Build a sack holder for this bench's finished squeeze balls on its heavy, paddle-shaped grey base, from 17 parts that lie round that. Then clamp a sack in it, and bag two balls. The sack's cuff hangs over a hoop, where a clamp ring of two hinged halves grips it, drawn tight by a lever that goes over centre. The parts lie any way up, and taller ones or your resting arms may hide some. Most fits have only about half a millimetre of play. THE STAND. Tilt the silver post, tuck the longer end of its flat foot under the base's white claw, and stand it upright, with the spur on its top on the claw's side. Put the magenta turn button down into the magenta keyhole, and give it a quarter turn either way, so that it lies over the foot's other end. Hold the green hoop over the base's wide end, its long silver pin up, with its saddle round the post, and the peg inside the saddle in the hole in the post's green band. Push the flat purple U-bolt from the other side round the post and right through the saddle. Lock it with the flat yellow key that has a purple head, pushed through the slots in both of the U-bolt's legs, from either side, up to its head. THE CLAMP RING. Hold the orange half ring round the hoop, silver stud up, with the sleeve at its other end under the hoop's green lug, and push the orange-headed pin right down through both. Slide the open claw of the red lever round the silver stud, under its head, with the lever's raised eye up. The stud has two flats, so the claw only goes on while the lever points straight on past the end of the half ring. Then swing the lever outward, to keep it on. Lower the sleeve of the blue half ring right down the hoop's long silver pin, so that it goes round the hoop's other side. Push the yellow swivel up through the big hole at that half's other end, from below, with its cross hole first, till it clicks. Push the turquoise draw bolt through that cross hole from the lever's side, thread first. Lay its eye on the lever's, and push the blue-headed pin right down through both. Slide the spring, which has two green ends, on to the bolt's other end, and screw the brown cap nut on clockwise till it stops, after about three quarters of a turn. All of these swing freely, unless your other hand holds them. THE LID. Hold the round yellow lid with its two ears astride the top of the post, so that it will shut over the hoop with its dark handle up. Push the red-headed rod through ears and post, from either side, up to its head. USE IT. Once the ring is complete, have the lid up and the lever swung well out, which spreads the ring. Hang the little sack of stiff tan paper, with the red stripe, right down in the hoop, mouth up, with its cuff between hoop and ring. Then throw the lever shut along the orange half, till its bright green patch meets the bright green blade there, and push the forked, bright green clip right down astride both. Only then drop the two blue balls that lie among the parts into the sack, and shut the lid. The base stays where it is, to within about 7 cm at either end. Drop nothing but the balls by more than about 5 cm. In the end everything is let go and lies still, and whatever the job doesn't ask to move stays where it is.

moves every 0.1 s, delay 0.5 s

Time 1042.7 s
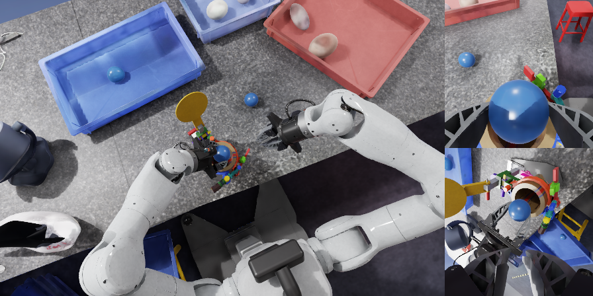C576 R525716304435575491564549441020e630669263 L498758306562572532544502410056e439667222

L499507500
L499507500
L499506500
L500506500
L500505500
L499505500
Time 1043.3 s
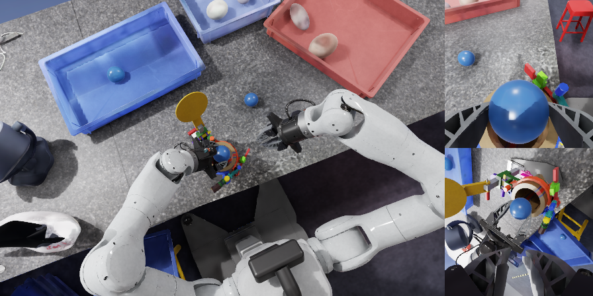C576 R525716304435575491564549441020e630669263 L498761307562572532544501410056e439668223

L499505500
L499505500
L500505500
L500505500
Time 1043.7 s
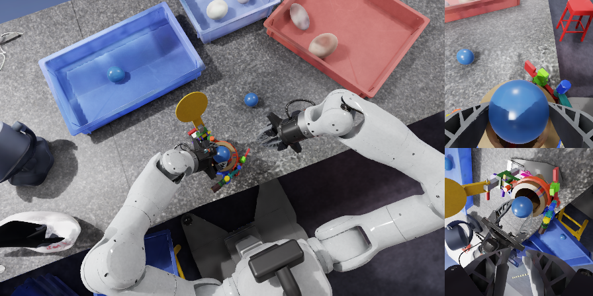C576 R525716304435575491564549441020e630669263 L498763307562572532544501410056e439669224

L499505500
L499505500
L499505500
L499504500
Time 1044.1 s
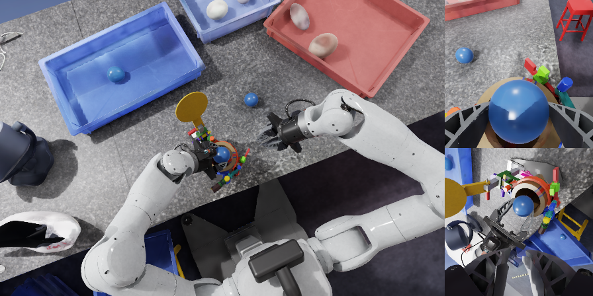C576 R525716304435575491564549441020e630669263 L498764307562572532544501410056e439670224

L499503500
hold
hold
hold
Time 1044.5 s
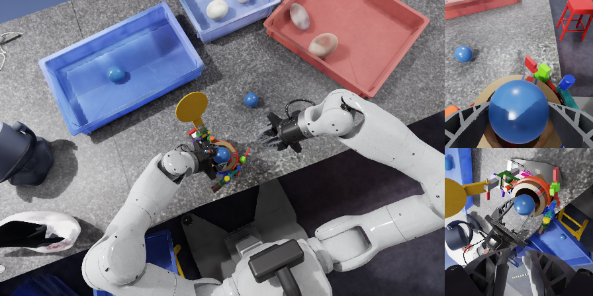C576 R525716304435575491564549441020e630669263 L498766307562572532544501410056e439671225

hold
L500500500500500500514
L500500500500500500509
L500500500500500500506
